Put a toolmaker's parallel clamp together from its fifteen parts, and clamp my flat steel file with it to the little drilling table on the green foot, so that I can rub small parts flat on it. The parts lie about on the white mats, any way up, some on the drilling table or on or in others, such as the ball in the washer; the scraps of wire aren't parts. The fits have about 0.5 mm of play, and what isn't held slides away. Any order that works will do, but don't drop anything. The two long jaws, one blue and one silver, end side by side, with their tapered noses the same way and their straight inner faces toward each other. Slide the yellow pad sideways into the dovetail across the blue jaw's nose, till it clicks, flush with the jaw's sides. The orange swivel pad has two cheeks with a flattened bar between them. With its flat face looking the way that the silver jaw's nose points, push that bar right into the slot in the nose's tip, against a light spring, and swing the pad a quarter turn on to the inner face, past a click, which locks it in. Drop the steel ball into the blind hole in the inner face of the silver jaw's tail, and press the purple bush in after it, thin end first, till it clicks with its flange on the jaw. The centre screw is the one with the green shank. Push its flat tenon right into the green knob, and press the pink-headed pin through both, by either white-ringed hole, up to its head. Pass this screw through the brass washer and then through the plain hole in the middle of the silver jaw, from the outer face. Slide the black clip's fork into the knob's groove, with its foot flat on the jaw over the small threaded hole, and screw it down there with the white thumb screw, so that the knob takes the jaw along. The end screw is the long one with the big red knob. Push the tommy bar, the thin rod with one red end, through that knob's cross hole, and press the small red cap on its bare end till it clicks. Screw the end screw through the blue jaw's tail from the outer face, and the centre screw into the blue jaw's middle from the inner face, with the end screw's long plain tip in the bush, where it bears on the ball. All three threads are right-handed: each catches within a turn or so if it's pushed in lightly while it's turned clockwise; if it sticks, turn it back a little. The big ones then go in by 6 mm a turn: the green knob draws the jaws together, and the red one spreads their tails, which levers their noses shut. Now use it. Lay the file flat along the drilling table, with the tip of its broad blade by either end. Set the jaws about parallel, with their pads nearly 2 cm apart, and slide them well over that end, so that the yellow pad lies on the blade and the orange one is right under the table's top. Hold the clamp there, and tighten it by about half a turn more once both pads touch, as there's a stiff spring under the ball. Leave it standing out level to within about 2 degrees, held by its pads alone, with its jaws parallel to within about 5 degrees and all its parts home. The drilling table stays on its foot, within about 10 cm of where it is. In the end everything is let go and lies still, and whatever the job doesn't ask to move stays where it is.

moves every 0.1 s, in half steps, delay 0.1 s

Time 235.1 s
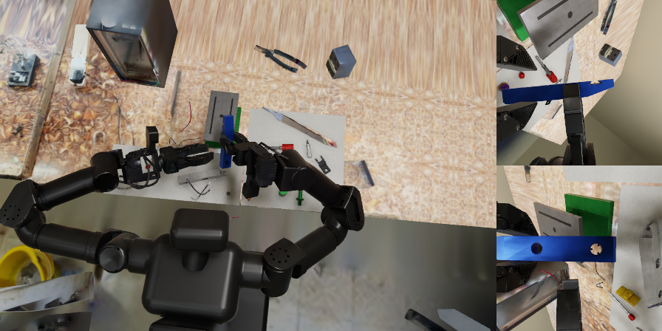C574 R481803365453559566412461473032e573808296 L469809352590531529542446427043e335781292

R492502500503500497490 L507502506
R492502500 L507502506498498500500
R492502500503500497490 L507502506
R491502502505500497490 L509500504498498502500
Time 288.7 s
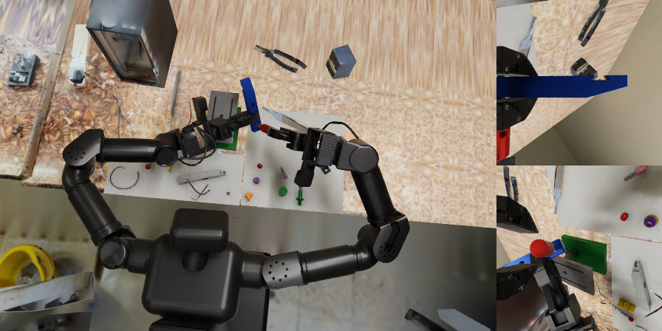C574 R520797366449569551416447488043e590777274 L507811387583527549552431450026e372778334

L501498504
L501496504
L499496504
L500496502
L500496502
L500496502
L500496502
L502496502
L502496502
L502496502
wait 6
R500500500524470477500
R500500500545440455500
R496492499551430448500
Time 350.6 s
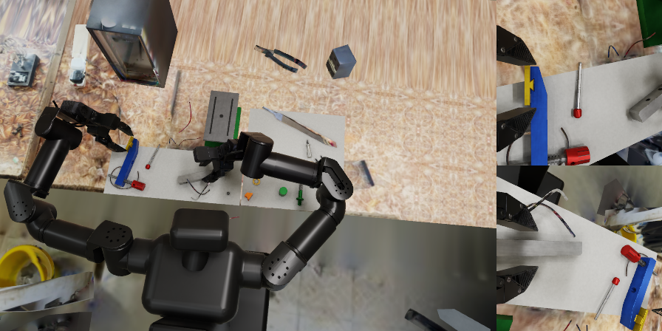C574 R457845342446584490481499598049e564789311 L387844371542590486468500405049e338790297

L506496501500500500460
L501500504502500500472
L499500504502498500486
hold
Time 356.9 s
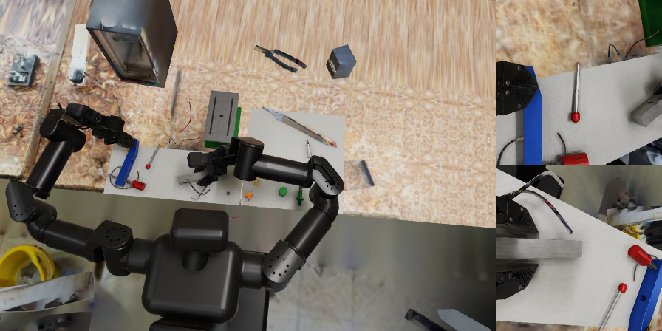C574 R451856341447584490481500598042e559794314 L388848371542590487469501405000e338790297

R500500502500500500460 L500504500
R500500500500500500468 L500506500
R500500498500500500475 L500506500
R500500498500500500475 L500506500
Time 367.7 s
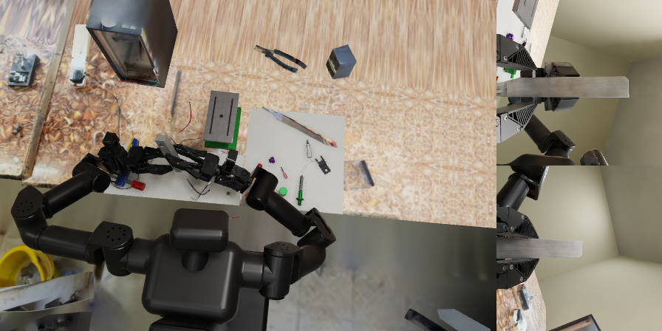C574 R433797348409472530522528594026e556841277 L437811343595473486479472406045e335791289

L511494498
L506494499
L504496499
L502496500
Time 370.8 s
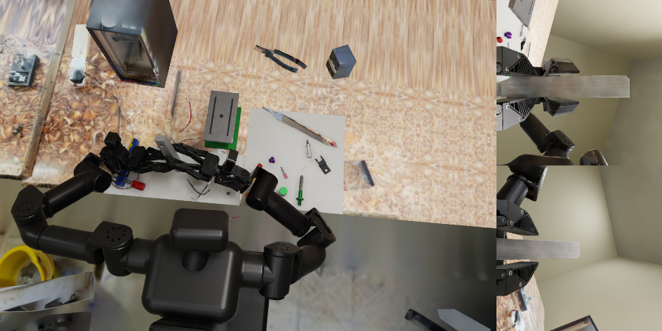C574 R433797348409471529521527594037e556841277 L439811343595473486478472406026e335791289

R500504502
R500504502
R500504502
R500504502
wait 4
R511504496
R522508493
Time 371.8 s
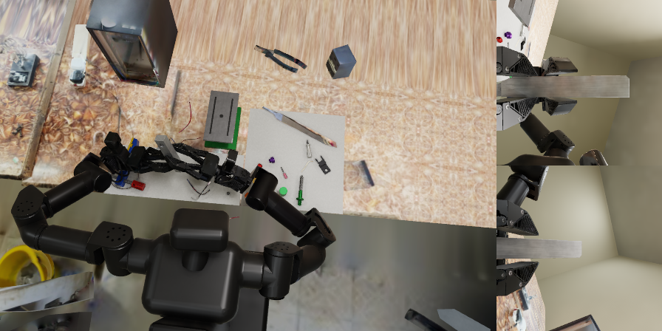C574 R433798348409471530522528594037e556841277 L439811343595473486478472406026e335791289

R529506490
R527504490
R527504490
R529506490502500498500
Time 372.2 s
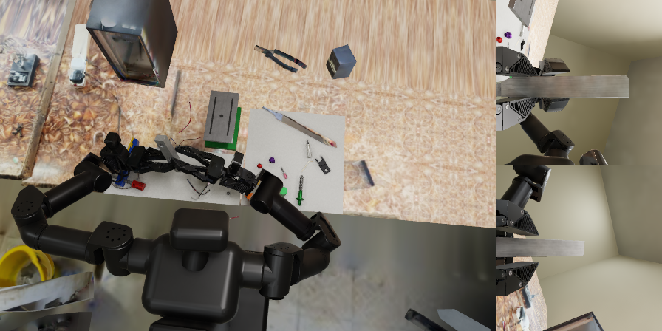C574 R438800347409472530522528594037e560840273 L439810343595473486478472406026e335791289

R529506490
R525504491
R521508488505492489500
R519514488509488478500
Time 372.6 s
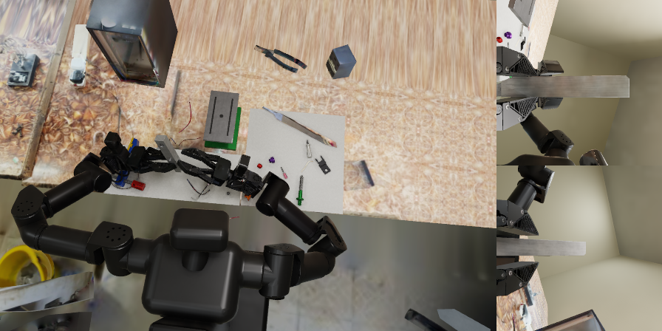C574 R443802345408474528521527594037e565837270 L439810343595473486478472406026e335791289

R517506496511492480500e526472512
R516506491511490480500e522474513
R517512489512486476500
R518508494511490480500
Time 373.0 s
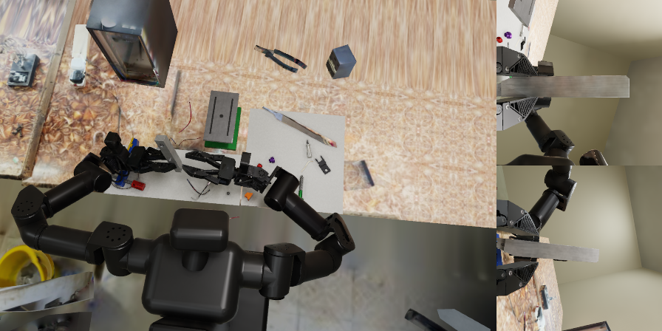C574 R446806342403487519517518597037e570831272 L439810343595473486478472406026e335791289

R517508496509492479500
R518514492510488474500
R516506493511488478500
R516506493511490480500
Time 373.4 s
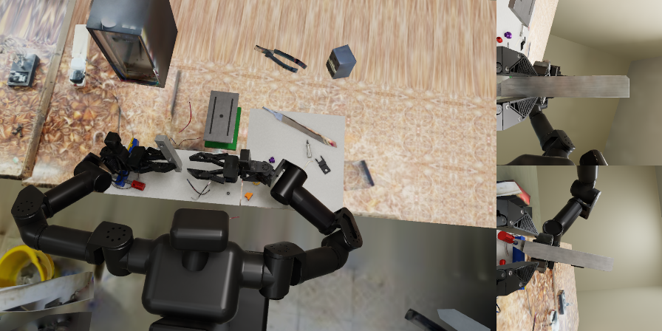C574 R449810341401503511511510599037e575824276 L439810343595473486478472406026e335791289

R518514492512488476500
R516512493511490480500
R514510493509490479500
R517518489510488474500
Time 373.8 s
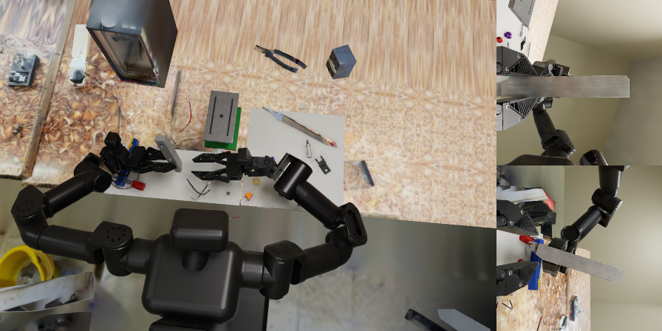C574 R452813339402517504505503600037e577819280 L439810343595473486478472406026e335791289

R516510493511488478500
R514510491511488480500e499482520
R517516489510488476500e499480522
R510508490509490479500
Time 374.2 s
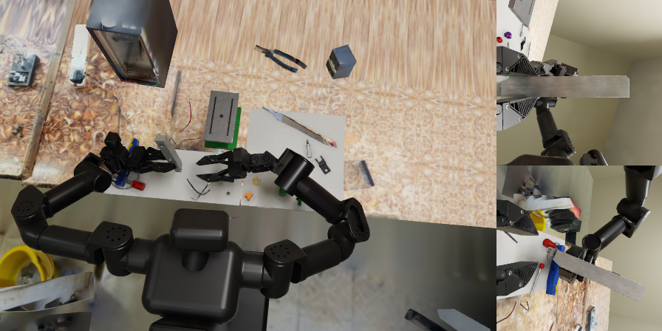C574 R456818337406534498497497600037e578814284 L439810343595473486478472406026e335791289

R510506490511488480500
R513514487512486476500
R510510490509488479500
R511510488509488479500
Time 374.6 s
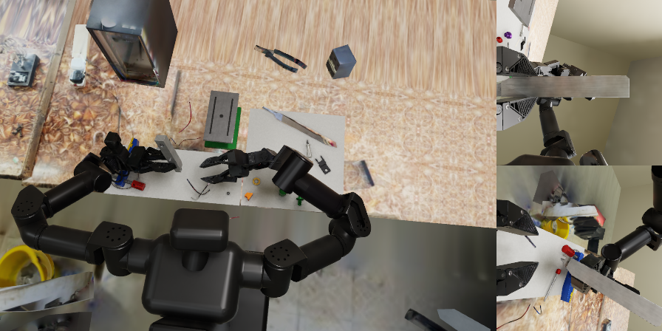C574 R459821336413549494488492599037e578809288 L439810343595473486478472406026e335791289

R515514489510486476500
R511510488509488479500
R511510488509488479500
R515516487510486476500
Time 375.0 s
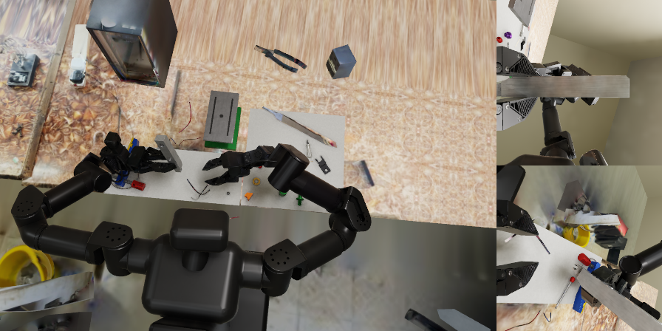C574 R462825334423563490479489597037e577804292 L439810343595473486478472406026e335791289

R511512488509486479500
R511512488509486479500
R515516487510486476500
R511512488509488479500
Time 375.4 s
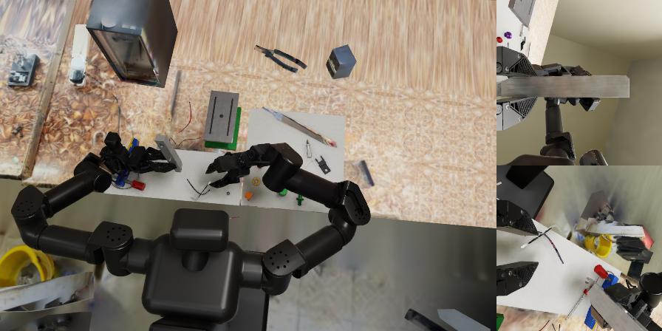C574 R466829333435575488469488594037e576799297 L439810343595473486478472406026e335791289

R511512488509488479500
R515518487510486474500
R511514488509486478500
R511512488509486479500e485482521
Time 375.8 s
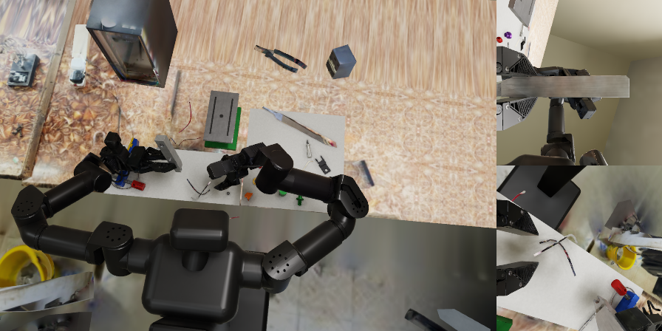C574 R469833331449585488459488590037e574794301 L439810343595473486478472406026e335791289

R515516489509488478500e483480521
R511514486507488479500
R513512489507488479500
R512512491508488481500
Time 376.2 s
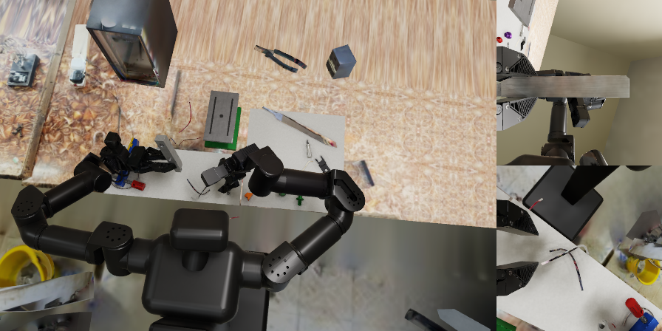C574 R472836329463593490451490586037e571789305 L439810343595473486478472406026e335791289

R511512488508488481500
R510510490506490483500
R508508492505492487500
R508508494505492487500
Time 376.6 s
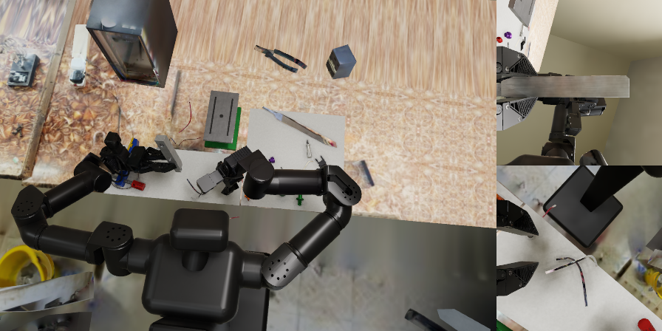C574 R475838328475597493444492583037e568785308 L439810343595473486478472406026e335791289

R508508492505492487500
R508508494505494489500
R508506494504494491500
R506504493502494490500
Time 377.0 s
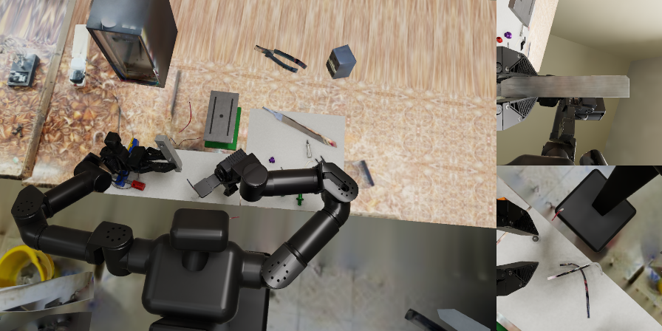C574 R476840327483598495441494580037e566782310 L439810343595473486478472406026e335791289

R503504495502496492500
R503504497504496493500
R505504495504494493500
R506504493502494492500
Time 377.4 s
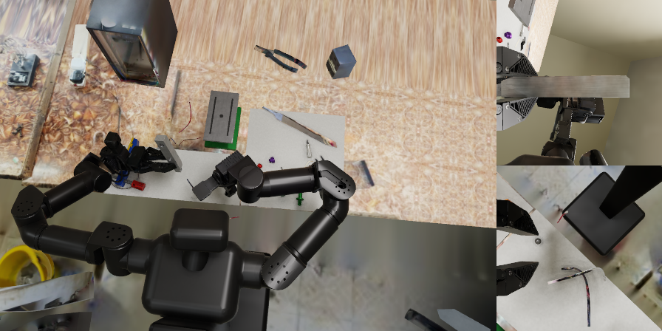C574 R477842327489599497439496579037e564779312 L439810343595473486478472406026e335791289

R506504493502494492500
R505504495504494491500
R505504495504494491500
R506504493502494490500
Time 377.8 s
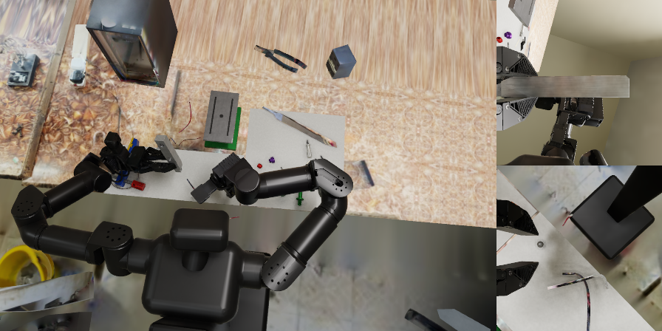C574 R479843326494600498436498577037e562777313 L439810343595473486478472406026e335791289

R506504493502496492500
R505504495504496493500e488474506
R503502497501496494500e493476503
hold
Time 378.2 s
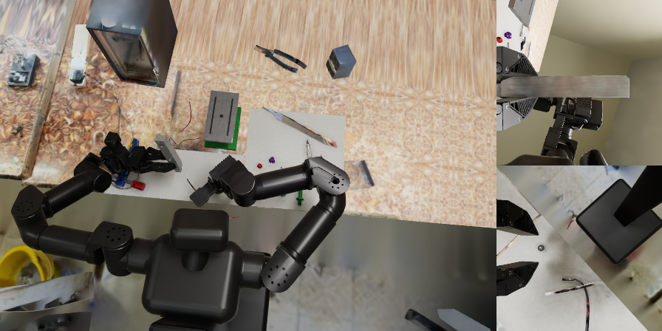C574 R480844325499600500434500575037e560774314 L439810343595473486478472406026e335791289

hold
hold
hold
R502510498500500500483
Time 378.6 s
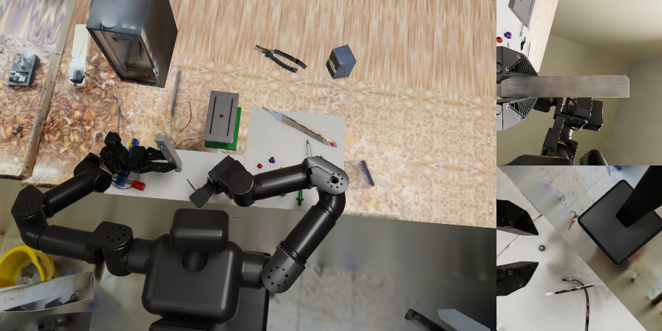C574 R480844325500600500434500575037e559773314 L439810343595473486478472406026e335791289

R502520500500500500483
R502524500500500500486
R502522498500500500495
R502514498
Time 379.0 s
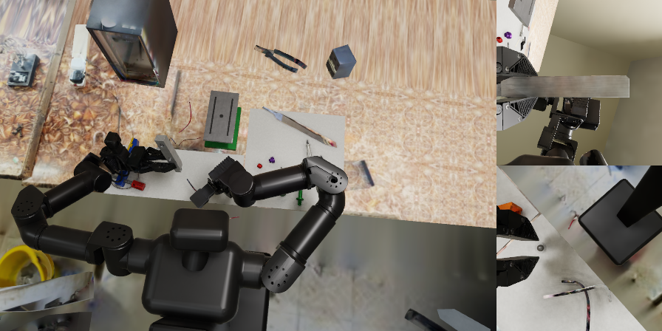C574 R480847326500600500434500575021e559774314 L439810343595473486478472406026e335791289

R502512498
R502514500
R502516498
R502514498
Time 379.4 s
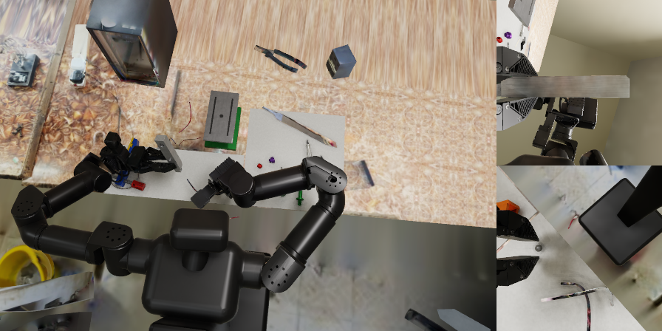C574 R480850326501600500433500575020e560775314 L439810343595473486478472406026e335791289

R502514500
R502512500
R502512500
R502508500
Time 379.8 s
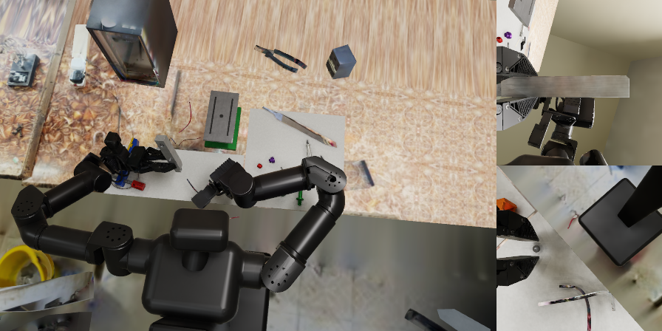C574 R480852326501600500433500574020e560776314 L439810343595473486478472406026e335791289

R502508500
R500508500
R500510500
R500510500
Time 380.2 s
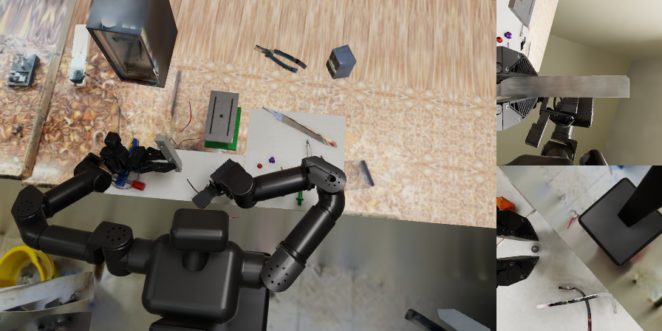C574 R481853326501600500433500575020e560777314 L439810343595473486478472406026e335791289

R500510500
R500510500
R500510500
R500510500
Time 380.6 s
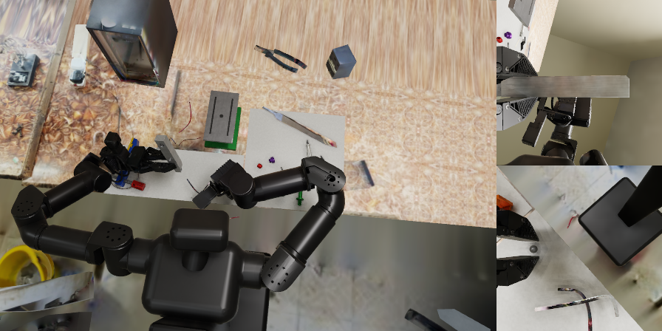C574 R481855326501600500433500575020e560778314 L439810343595473486478472406026e335791289

R498510500
R498506500
hold
hold
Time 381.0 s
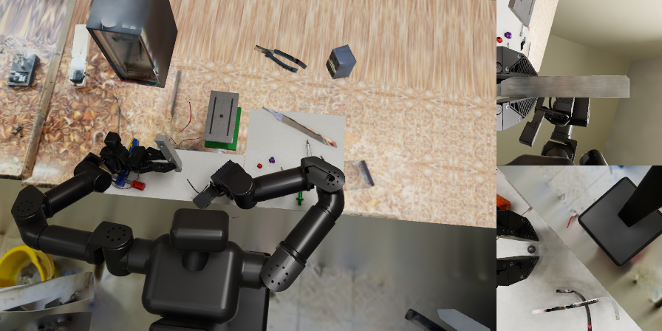C574 R481856326501600500433500575020e560778315 L439810343595473486478472406026e335791289

hold
R500502502
R500504500
R500506500
R500506500
R500506500
R500506498
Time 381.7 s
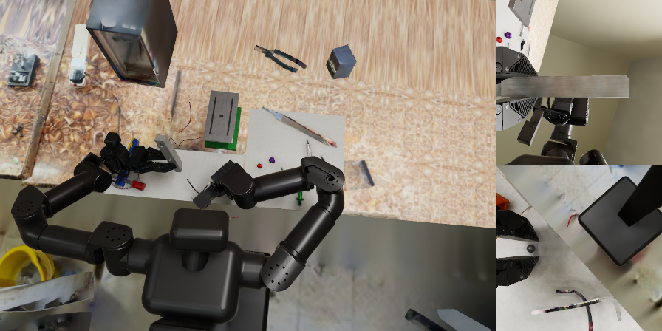C574 R481857326500600500434500575020e560779315 L439810343595473486478472406026e335791289

R500500500
hold
R500498500
hold
R500496498
R499492496
R499492496500500502479
R498494498500498502479
R500498500500498500487
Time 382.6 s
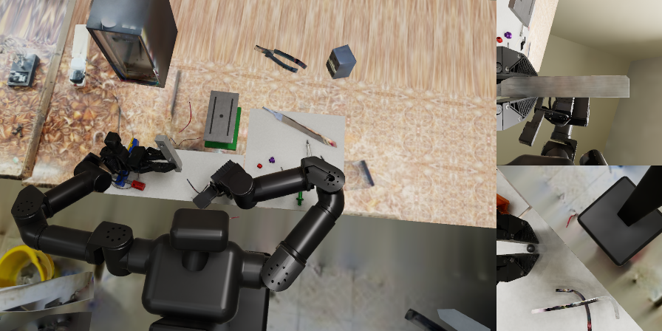C574 R480857326500600500433500575012e560779314 L439810343595473486478472406026e335791289

R500498500500500500490
R502498500500500500490
R502498500500500500490
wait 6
L491500496490500506490
L480498489481500510490
L476494486483498512490
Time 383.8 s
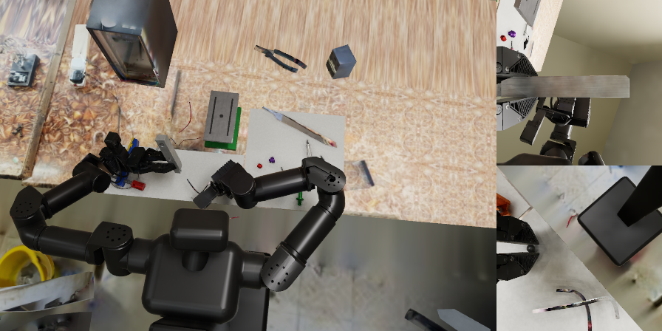C574 R481856326500600500433500574011e560779314 L438811342596475487479467408026e334790287

L479494483480498514490
L480496479474500517490
L485496486483500511490
L489496485483500512490
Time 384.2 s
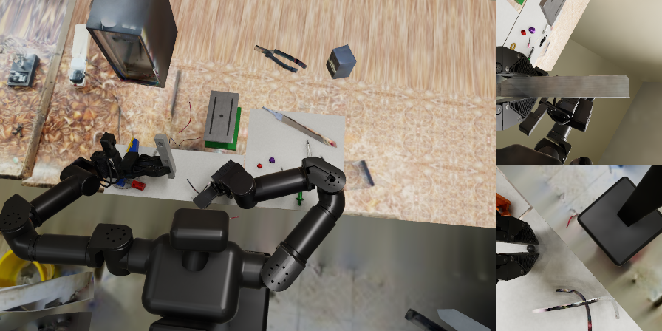C574 R481856326500600500433500574011e560779314 L434811339598483491483450415026e332783279

L491502477474500517490
R498488500 L492498482483500512490
R498476500 L496498491490500506490
R498470502 L500498492493500505490
